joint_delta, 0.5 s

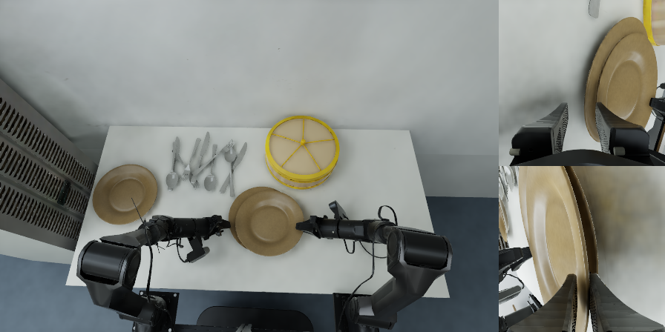R joints -8 107 -27 83 56 -68, 246 -148 49, 18 81 -56, -17 -53 -83, 7. L joints -9 99 -28 89 -41 55, 244 106 37, 19 -69 -70, 20 -67 72, 32. Camera 12 -1 990, 43 2 -90, 1 -100 -2

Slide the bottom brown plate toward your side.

R499371477397516681493 L500500500500500500501
